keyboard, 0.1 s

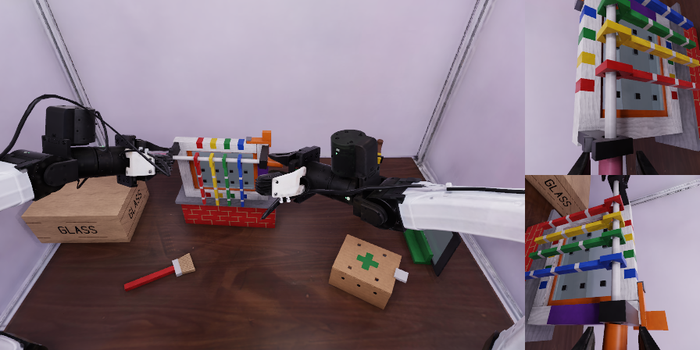R 20 387 502, -75 18 63, 2 -96 30, 35. L -226 391 535, 66 41 63, -5 86 -51, 36. Camera 663, -1 64 77, 100 1 0

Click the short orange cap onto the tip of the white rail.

R> d6 f2 s5
